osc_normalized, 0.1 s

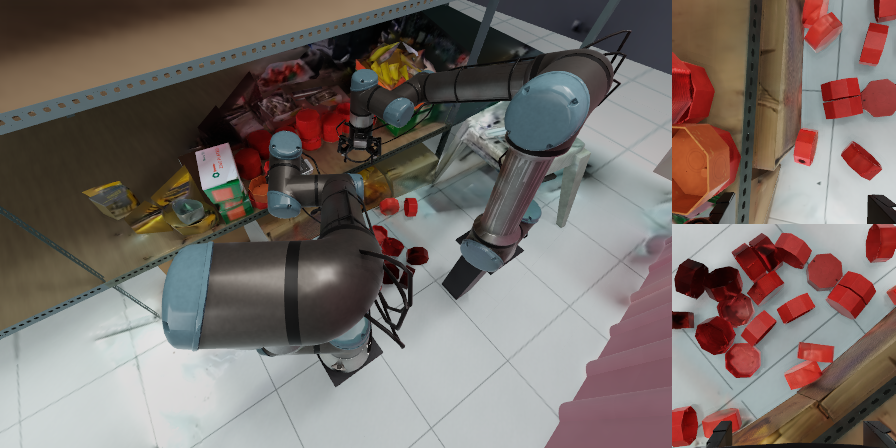R 469 -67 505, 0 0 -100, 63 78 -1, 88. L 447 249 508, 28 4 -96, -96 -5 -28, 87. Camera -169 439 1279, 48 -31 -82, -54 -84 0

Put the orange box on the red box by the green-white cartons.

[0.000, 0.000, 0.000, 0.000, 0.000, 0.000, -1.00, 0.000, 0.000, 0.000, 0.000, 0.000, 0.000, -0.99]
